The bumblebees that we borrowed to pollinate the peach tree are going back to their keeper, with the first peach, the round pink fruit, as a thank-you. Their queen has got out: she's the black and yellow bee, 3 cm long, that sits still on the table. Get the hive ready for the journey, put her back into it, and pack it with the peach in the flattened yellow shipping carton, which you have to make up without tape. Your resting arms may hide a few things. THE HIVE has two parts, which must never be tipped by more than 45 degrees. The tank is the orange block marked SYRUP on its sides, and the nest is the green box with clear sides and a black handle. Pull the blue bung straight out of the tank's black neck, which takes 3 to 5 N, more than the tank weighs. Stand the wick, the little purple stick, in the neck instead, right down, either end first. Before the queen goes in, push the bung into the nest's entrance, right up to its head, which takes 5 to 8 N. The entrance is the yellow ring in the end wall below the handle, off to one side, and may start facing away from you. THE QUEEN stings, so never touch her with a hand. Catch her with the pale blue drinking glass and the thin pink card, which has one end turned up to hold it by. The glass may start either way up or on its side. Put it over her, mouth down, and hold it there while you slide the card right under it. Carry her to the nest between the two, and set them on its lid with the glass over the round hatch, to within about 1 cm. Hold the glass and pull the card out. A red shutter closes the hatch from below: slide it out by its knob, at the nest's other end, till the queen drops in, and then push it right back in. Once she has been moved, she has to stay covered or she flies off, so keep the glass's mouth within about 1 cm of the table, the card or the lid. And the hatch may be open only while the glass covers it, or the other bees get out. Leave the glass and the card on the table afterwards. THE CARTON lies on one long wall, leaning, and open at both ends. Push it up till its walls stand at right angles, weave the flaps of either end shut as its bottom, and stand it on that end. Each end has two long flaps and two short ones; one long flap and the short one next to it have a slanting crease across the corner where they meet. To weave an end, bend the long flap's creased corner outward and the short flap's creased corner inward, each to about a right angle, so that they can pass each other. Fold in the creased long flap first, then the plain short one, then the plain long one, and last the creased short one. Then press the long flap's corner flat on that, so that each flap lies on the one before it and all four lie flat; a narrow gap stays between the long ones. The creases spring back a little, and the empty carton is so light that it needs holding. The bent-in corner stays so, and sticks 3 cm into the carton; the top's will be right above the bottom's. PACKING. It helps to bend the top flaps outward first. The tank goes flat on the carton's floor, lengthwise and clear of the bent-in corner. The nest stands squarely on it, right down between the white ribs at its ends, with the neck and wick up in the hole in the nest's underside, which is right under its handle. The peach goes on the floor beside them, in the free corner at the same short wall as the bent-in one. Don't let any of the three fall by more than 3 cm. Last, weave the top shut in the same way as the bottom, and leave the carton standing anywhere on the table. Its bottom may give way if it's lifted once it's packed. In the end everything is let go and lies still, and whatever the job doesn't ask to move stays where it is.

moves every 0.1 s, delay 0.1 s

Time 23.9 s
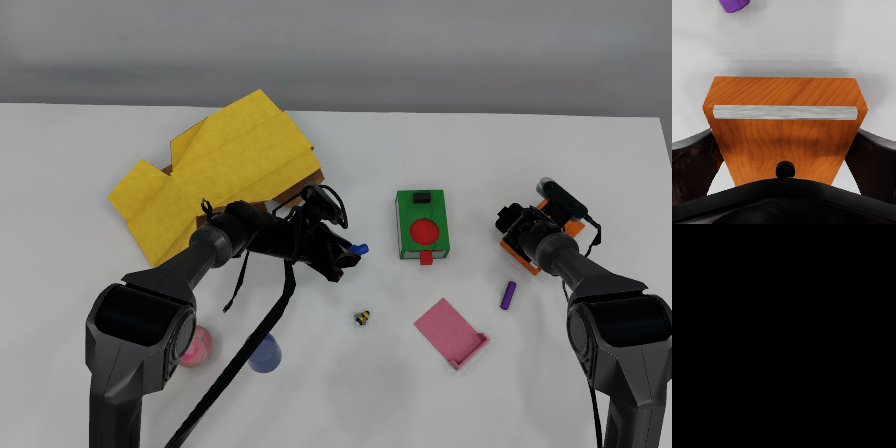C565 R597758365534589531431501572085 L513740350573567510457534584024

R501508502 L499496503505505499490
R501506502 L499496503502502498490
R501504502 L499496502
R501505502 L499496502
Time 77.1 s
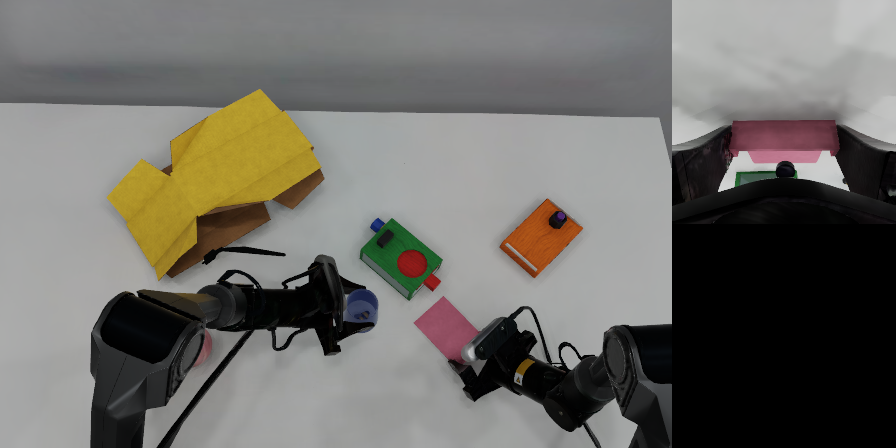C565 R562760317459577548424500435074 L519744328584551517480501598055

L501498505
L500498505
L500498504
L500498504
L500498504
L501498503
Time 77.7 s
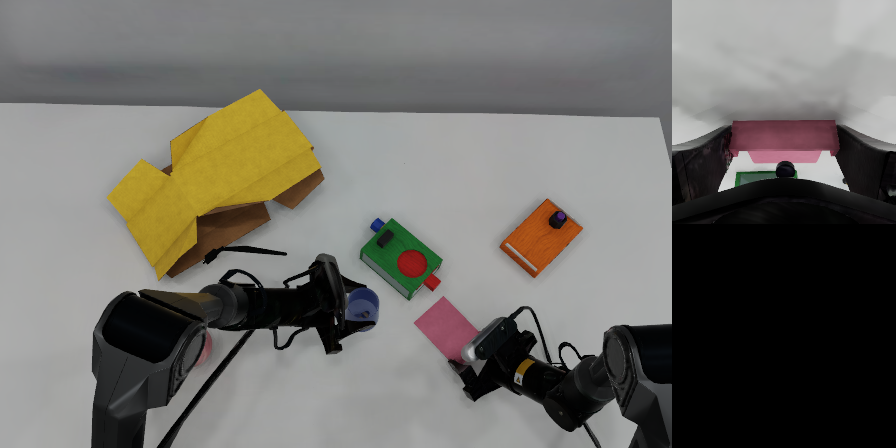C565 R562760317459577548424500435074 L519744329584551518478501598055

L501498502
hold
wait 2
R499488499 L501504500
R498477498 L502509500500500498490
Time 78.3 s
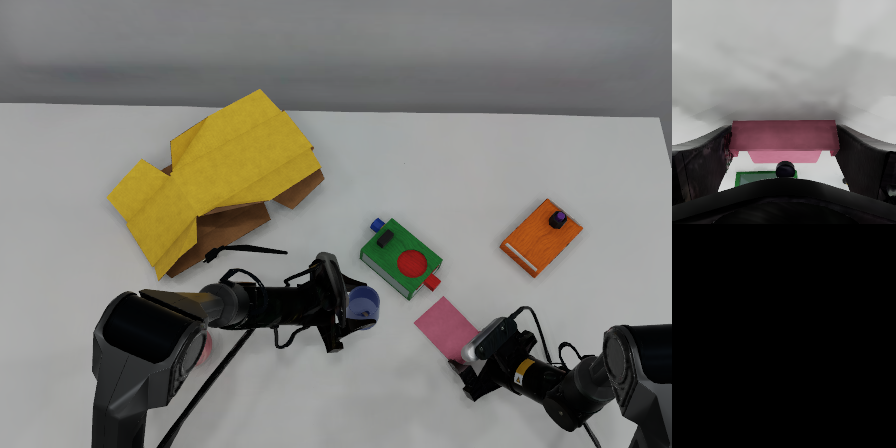C565 R562760317459577548424501435074 L520744330584551518478501598055

R490473486 L502513500
R482477473497499500490 L502516499
R486488473496499500490 L502510498
R482496476496501500490 L502507499
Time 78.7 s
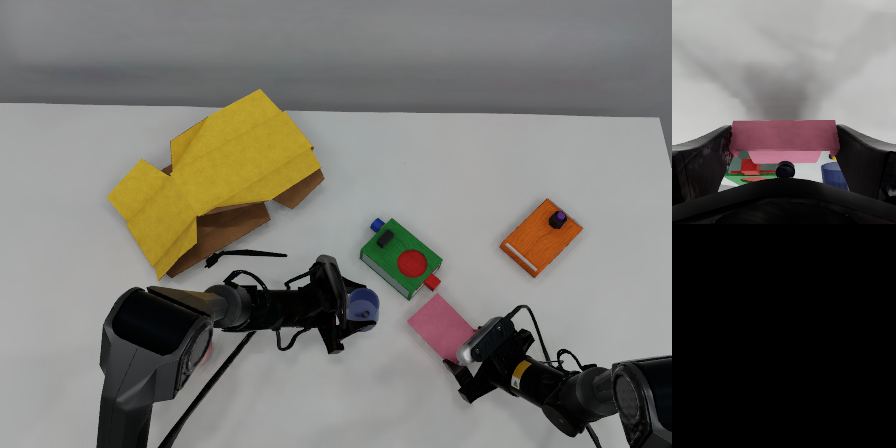C565 R557752312457577548426501432074 L520749330584551519477502597055

R475500479497502499490 L502506499
R472501480498502499490 L502507499
R475505485498502499490 L501506498
R479508490498502500490 L501505498
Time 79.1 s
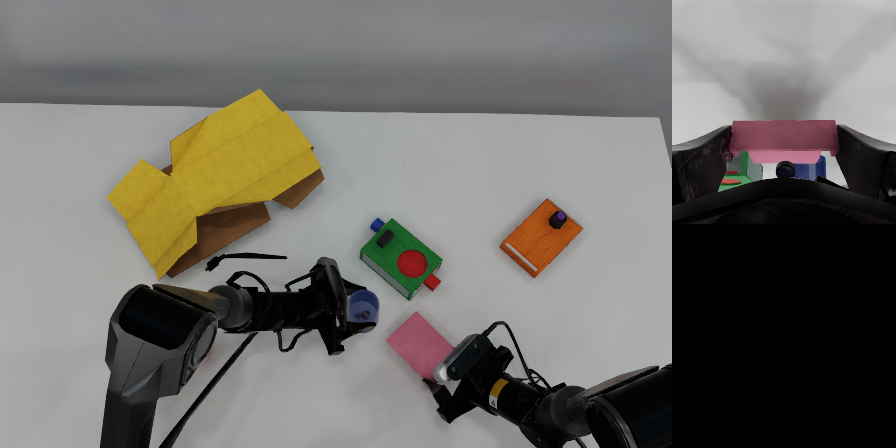C565 R548752306457578546427500432074 L520751330584551519477502597055

R482510493 L501503499
R484509496 L501502499
R486507499 L501501499
R490504500
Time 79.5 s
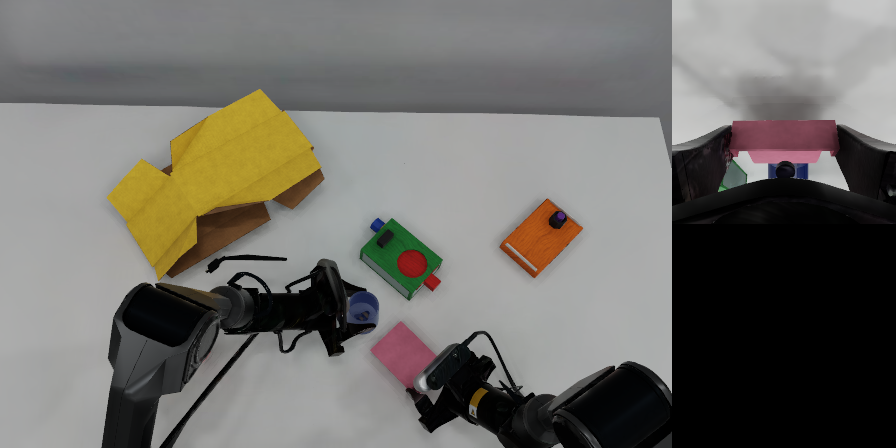C565 R543755304458579545427500432074 L520752330584551519477502597055

R494505501
R496506501
R498506501
R498503502
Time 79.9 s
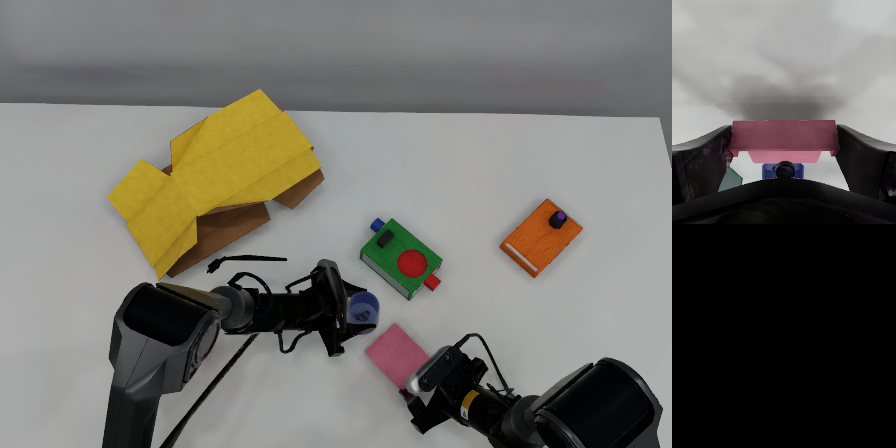C565 R541757304458579545426500433074 L520752330584551519477502597055

R499501502
R499503502
R500506501
R500508501
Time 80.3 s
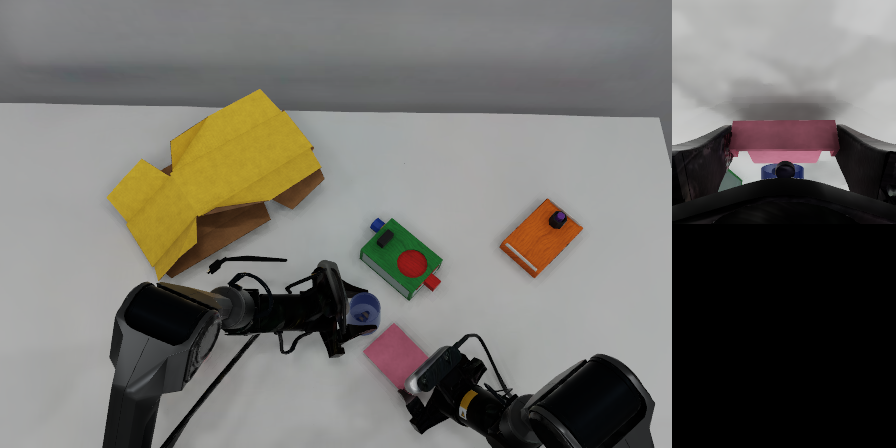C565 R541758304458579545426499433074 L521752329585550518478502598055

R500506501
R499503501
hold
hold
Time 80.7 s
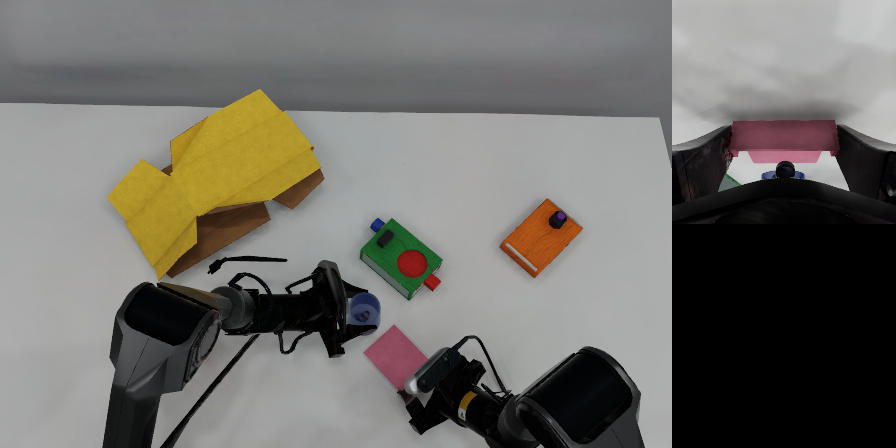C565 R541760304458579545426499433074 L521752329585550518478502598055

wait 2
R499501504
R499502506
R496501509
R494501511
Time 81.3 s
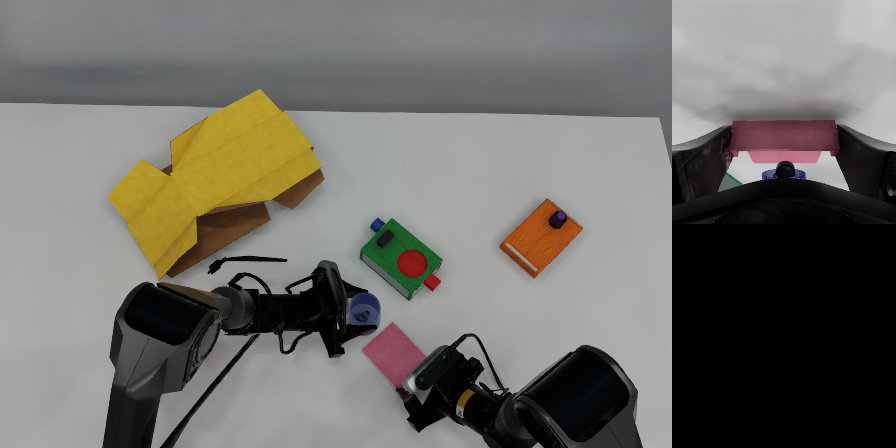C565 R540760305458578546425499434074 L521752329585550518478502598055

R492502510
R492503509
R492503509
R491502509
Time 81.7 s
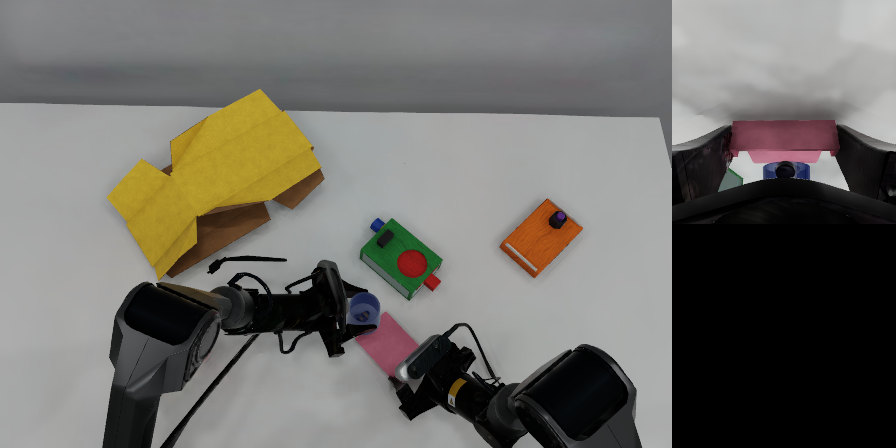C565 R536759310458577547425500434074 L520752330585550518478502598055

R491502509
R491502508
R491502508
R490502508
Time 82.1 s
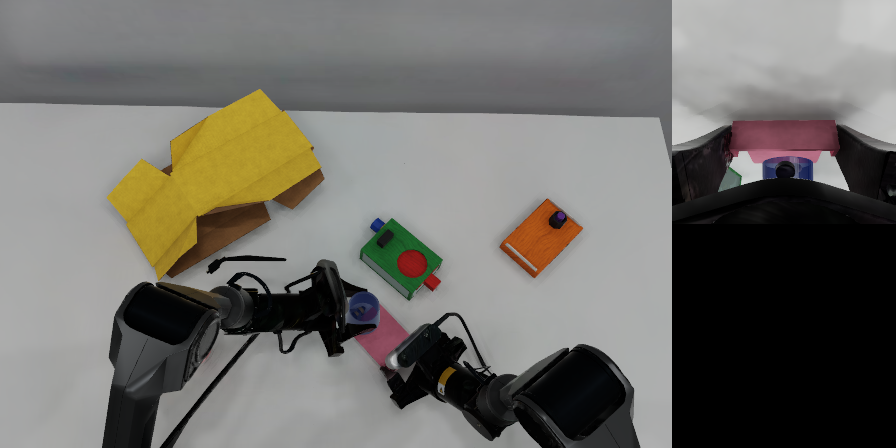C565 R533759314458577547425500434074 L520752330585550518478502597055

R494502505
R494502505
R494502505
R494502504
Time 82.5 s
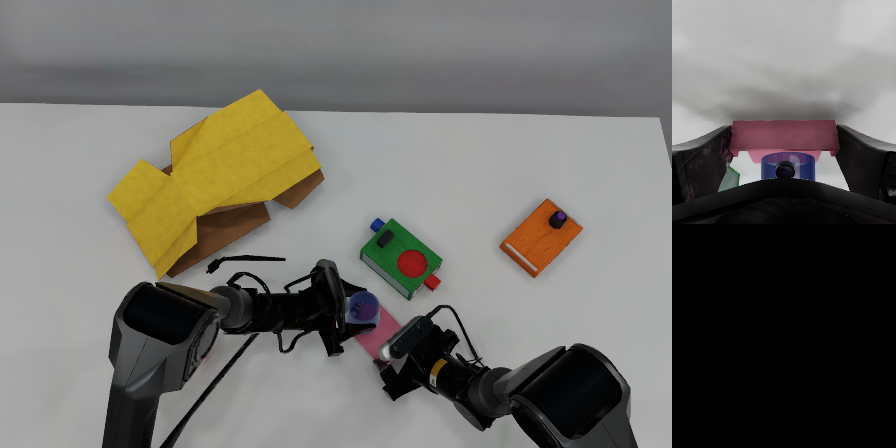C565 R530760317458577547425499434074 L520752330585550519478502597055

R497502501
R497502501
R496502502
R495502503
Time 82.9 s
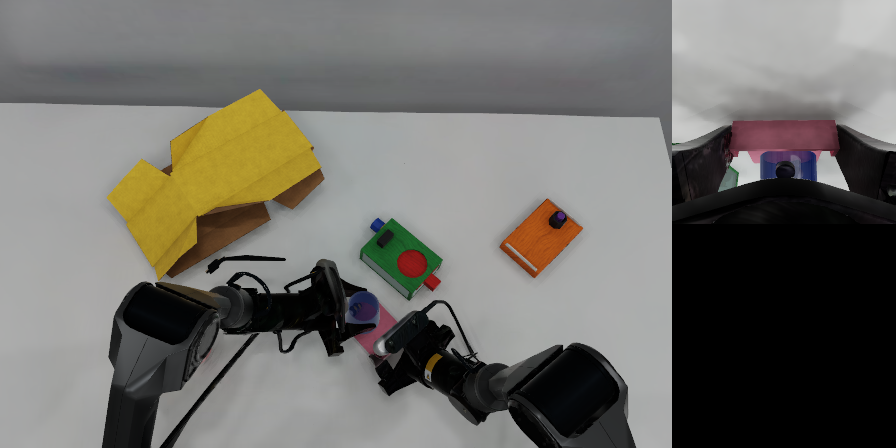C565 R529760318458577547425499434074 L520752330585550519478502597055

R496502502
R498502500
R499502499
R500502498
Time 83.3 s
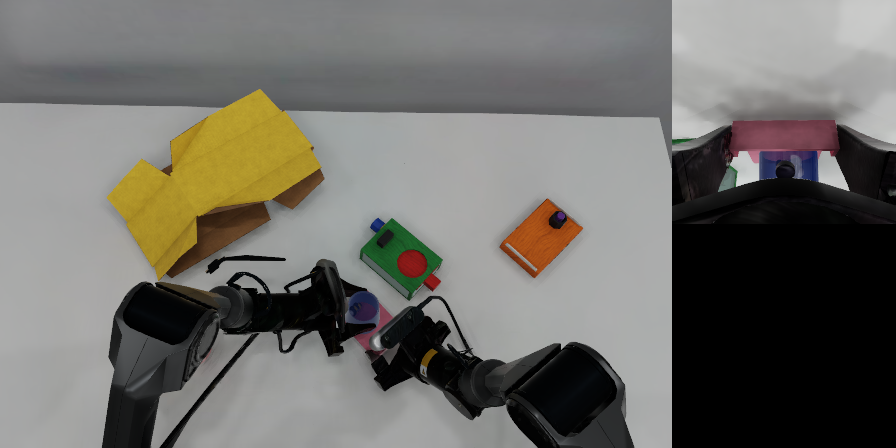C565 R528760320458578547425499434074 L520752330585550519478502597055

R500502497
R500502497
R501502497
R501502498
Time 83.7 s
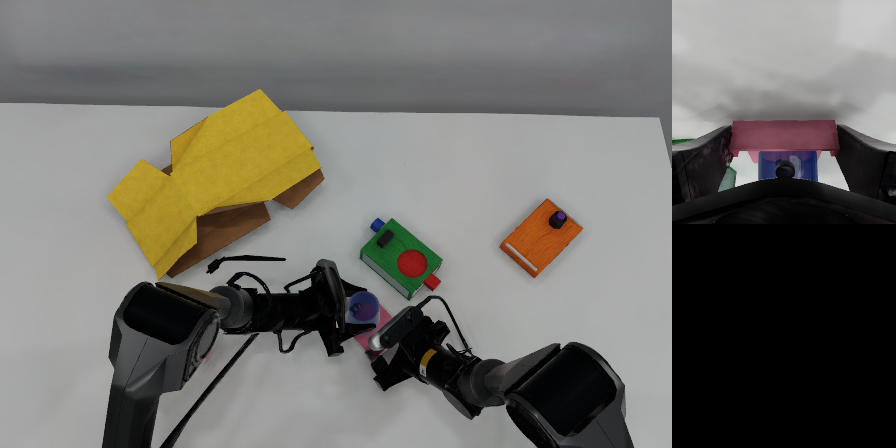C565 R528760320458578547425499434074 L520752330585550518478502597055

hold
hold
hold
hold
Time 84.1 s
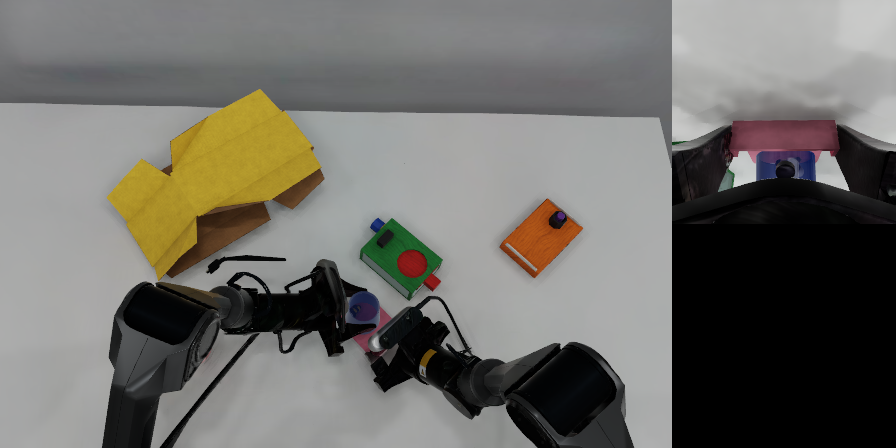C565 R528760319458578546425499434074 L520752330585550518478502597055

R501493500 L500493499
R501485499 L500485499
R501479499 L500479499
R500474500 L499474499
R500473500 L499474499
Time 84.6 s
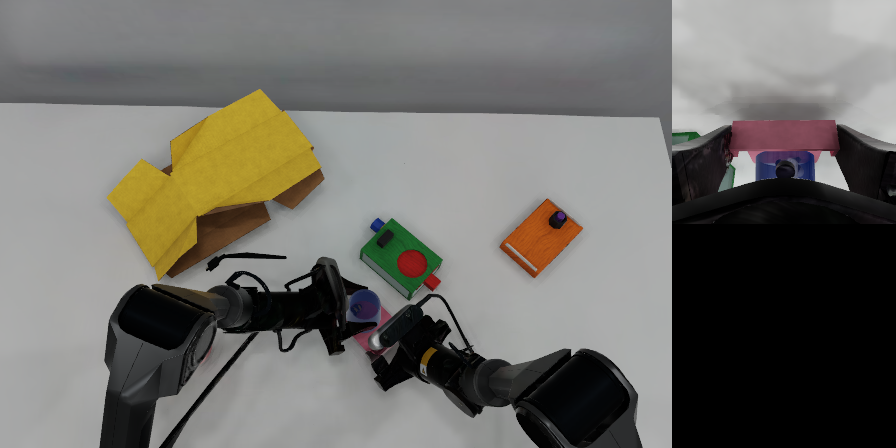C565 R528757319459579545425499434074 L520748330585549519477502597055

R501473500 L499474499
R504474503 L502476502
R506475506 L504476504
R511481512 L509482510
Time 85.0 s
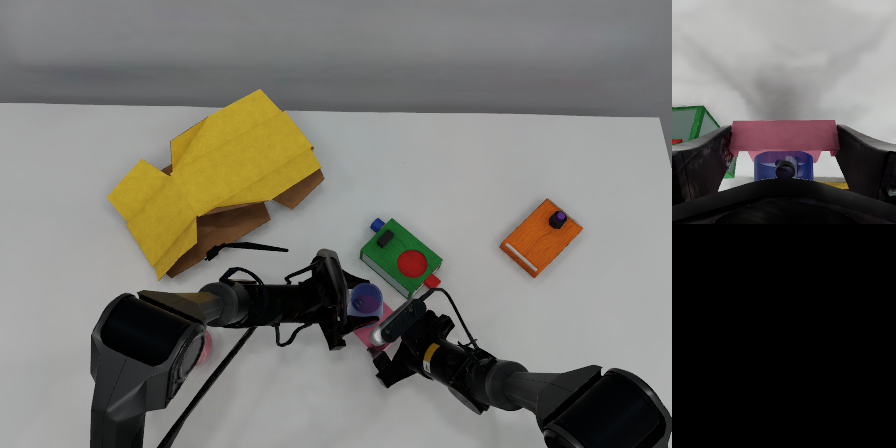C565 R528749319459579545425499433074 L521741330585549518478503597055

R513486517 L513485517
R515490521 L516490521
R516492522 L516494521
R516493522 L516499520
